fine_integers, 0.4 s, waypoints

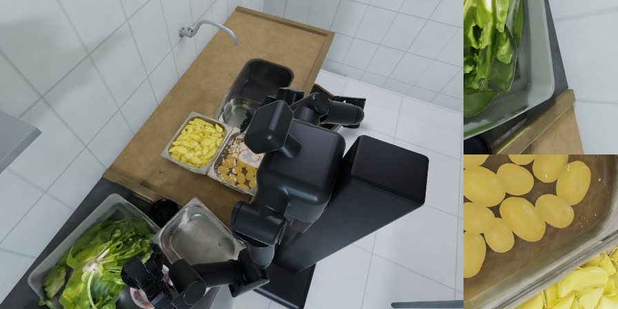R 237 -264 165, 31 39 -86, 88 -47 11, 74. L 379 434 242, 76 -32 -57, -39 -92 0, 103. Camera -13 443 1281, 21 -45 -86, -90 -43 0
23662,-26406,16473,-24413,-15178,-7338,7428,37871,43356,24226,25746,-5268,13536,10300

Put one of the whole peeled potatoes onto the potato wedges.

21404,-25181,15291,-21382,-20193,-3341,7380,37871,43356,24226,25746,-5268,13536,10300
